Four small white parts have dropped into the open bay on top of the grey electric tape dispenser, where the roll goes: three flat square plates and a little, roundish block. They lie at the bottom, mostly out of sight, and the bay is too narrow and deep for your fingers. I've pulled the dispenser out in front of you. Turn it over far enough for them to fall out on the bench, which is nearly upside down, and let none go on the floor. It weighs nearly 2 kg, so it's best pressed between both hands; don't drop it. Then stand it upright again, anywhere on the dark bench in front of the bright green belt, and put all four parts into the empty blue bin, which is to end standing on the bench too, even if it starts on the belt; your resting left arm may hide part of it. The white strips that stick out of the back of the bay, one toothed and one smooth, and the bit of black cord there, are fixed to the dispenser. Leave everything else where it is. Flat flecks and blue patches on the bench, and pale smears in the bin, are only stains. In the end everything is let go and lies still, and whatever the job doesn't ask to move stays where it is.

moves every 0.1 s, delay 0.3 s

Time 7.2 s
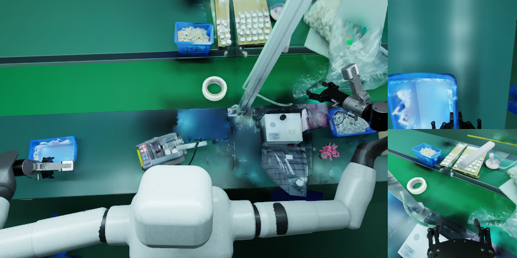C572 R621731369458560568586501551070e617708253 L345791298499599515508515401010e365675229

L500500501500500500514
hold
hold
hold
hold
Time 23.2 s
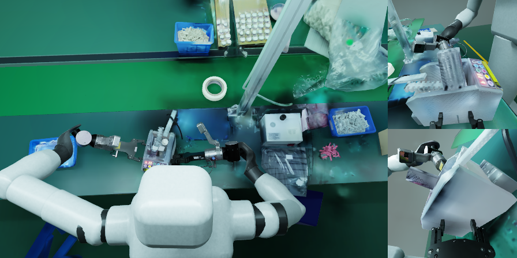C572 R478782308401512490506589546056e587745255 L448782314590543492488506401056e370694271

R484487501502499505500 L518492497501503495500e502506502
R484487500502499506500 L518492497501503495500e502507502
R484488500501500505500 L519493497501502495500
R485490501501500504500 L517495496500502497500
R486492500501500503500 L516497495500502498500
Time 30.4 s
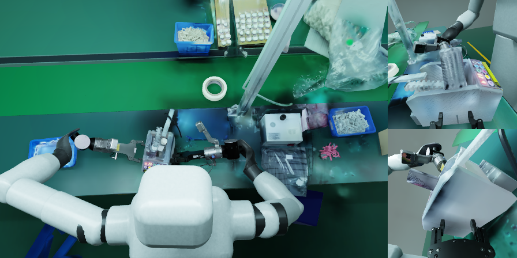C572 R478780309402514489506585552056e587745256 L448781314590543496489514402056e369695267

R493466506521498504500 L517468502520502490500
R493468507522498503500 L517470502520502490500
R493470507522497503500 L517472502520502491500e497505488
R493472507522497504500 L517474502520502491500
R493473506522497504500 L517476501519503491500
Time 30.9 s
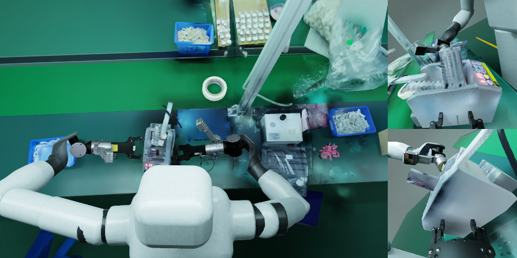C572 R479773313402519493506562578056e591742257 L449772318593536511492548412056e366693260

R493476505521497504500 L517479501519503491500
R493476507522497504500 L517480502519503491500
R493477507522497504500 L517481502519503492500
R493478507522497504500 L517483503519503493500
R493479507522498504500 L516484504519503493500
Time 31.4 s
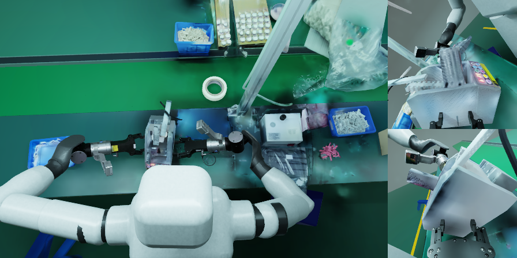C572 R480770317403523497505534594056e594740258 L451768321594526520494573432056e366695257

R492479508522498505500e496504500 L516485505519503493500
R492479507522498505500e495504500 L516485505519503494500
R492480507521498505500 L515486505519504495500
R491481506521498505500 L515486505520504495500
R492481507521498505500 L515487506520503495500
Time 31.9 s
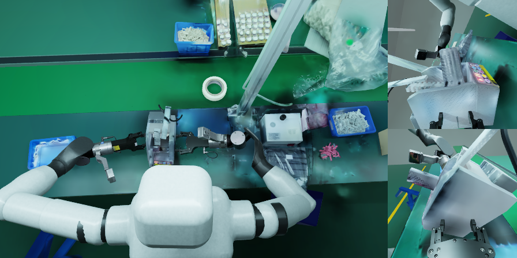C572 R482768323403524503502494600056e595739259 L453765325596513526497594465056e367699258

R491480506521498506500 L515486506520503496500e505514505
R491480506521498506500 L515486506520504497500e505513504
R490479506521499506500 L514485506520503496500
R490479505521499506500 L514486505520503496500
R490478503521498507500 L514485504520504497500
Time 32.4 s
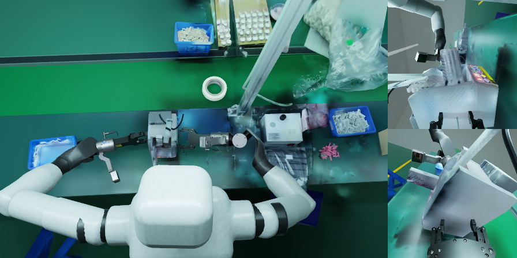C572 R484768328403522509500463593056e594739259 L454763328597505525495600496056e368703260

R491478503521498507500 L514485504520504498500
R491478504521498507500 L513485505521504498500
R490478503521498507500 L513484505521504498500
R490477503520499507500 L513484505521503499500
R490476502520499507500 L513483504521503499500
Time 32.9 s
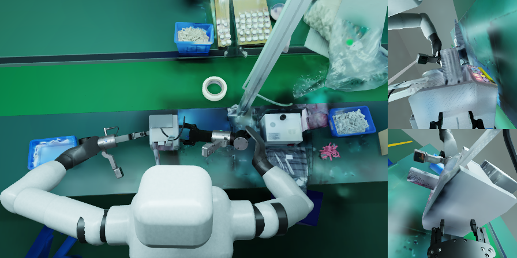C572 R485766333402515515500430571056e592741258 L456761331598499522494594534056e370707263

R491476501521499508500 L513483504521504499500
R491475501521498508500e480514495 L513482504521504499500
R491475501520498508500 L512482504521503500500e503507502
R490475501520499508500 L512481504521503500500e503506501
R491476500520499508500 L511482504521503499500
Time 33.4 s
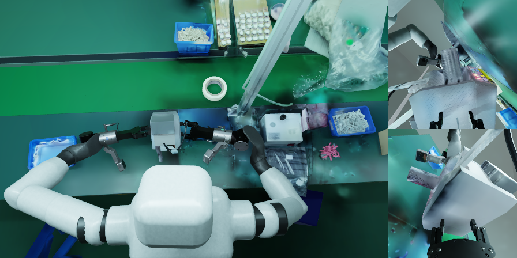C572 R487763337402506519502409542056e588744256 L457758333598497517491576565056e371709265

R492478499520499508500e491505504 L511484503521503500500
R492479499519499508500e498500508 L511485503521502500500
R492480499520498507500 L511486502521502500500
R492480499520499507500 L510487502521502500500
R491481499520499507500 L509487503521502501500
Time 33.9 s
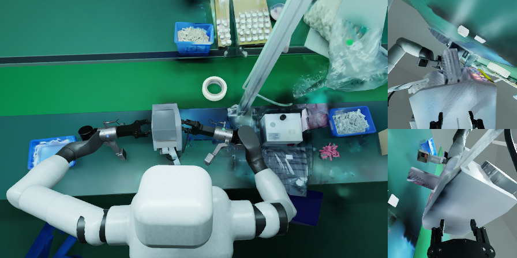C572 R487760340402495521507401508056e582748256 L458755335599497514489547587056e372710265

R491482498518499506500e503496514 L508488503518502500500
R491483498515499506500e504496514 L508488503515502499500
R492485496511498505500 L508490502512502499500
R492486496509498505500 L507491502509501499500
R492486495505497504500 L507491501506501499500
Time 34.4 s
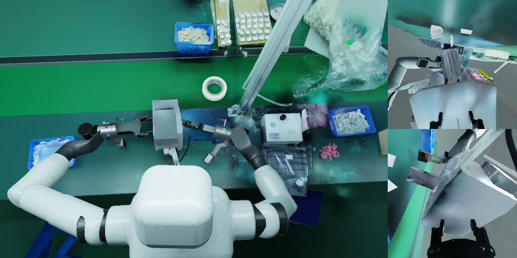C572 R488758342403484520511403477056e582747259 L459753336599499511489518598056e372710266

R491486495502497504500 L507491501503501498500
R491485495502498504500 L507490501502501498500
R491485495502498504500 L507490501
R491486495501498504500 L507490501
R491486494501497504500 L507490501502501498500
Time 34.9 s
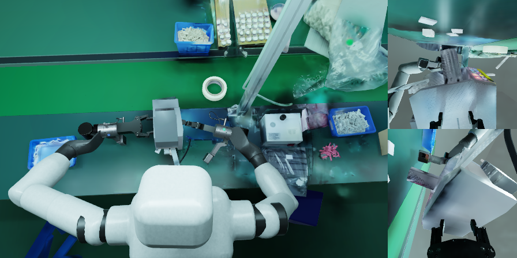C572 R488758343403483519511405471056e583747261 L459754336599499511489511599056e372710266

R491486494501497504500 L507490501502501498500
R491486494501497504500 L507490501502501498500
R491485494502497504500 L507490501502501497500
R491485494502497504500 L507490501502501497500
R491486494501498504500 L507490501
R491486494501498504500 L507491501
R491486494501498504500 L507491501
R491486494502497504500 L507491501
R491486494502497504500 L507491501
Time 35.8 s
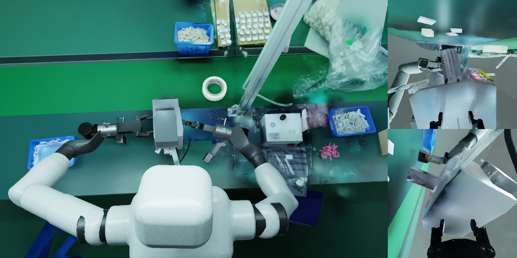C572 R488758343403483519511405471056e583746262 L459753336599499511489511599056e372710266

R491486495499497504500 L507491499498500497500
R490487495495497504500 L507490498495500497500
R490487493491497503500 L506491496491500495500
R489487491489496502500 L505491495489500494500
R489488488485496502500 L505493493485500493500
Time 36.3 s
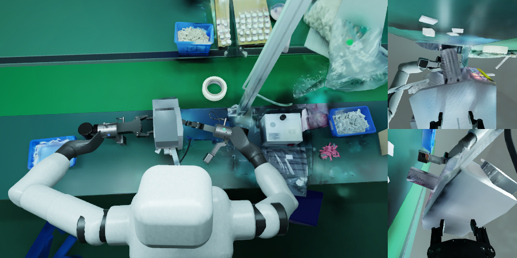C572 R488758343403483519511404475056e583747261 L459753336599499512488515598056e372710265

R488488487482496502500 L505492492482500493500
R487488486481495502500e509495498 L505493491481500493500
R487487485481495502500e515491504 L504493490481499492500
R486488484482494500500 L504495489481499492500
R485488485482494501500 L504496489481499492500
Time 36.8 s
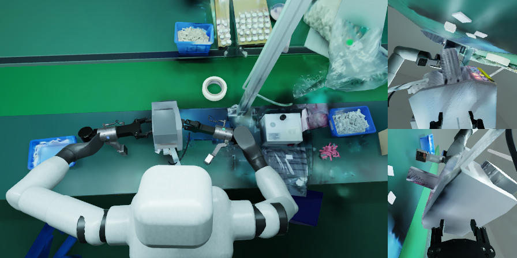C572 R487759341403493521509401506056e584746258 L458754335598494517487545589056e371710263

R485488485482495501500 L504496489481499492500
R484489485482495501500 L505496488481499492500
R483488485482495501500 L505497488481499493500
R482488485482495501500 L504496488481499493500
R482486485482495501500 L504494488481499492500
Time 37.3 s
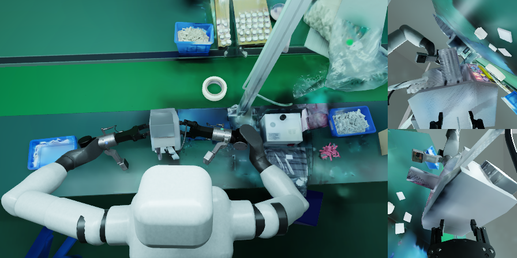C572 R485762336402506518503409542056e591741260 L456756332596491527488574566056e369708259

R481486485482495502500 L503494488481498492500
R480486485482495502500 L503494488481498493500
R479486486482495501500 L502494488480498493500
R478485486482495501500 L502493489481498493500
R477485486482495502500 L501492489481498493500
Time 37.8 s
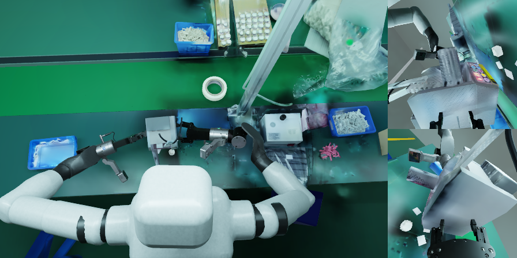C572 R481764332402517511496431573056e594738264 L452759329592495538491594533056e367704254

R476485486482496502500 L500492489481498493500
R475485486481496502500 L499492490481497493500
R473485486481496502500 L499492489481497494500
R472485487481496502500 L498491490481498494500
R471485486481495502500 L497491490481498495500
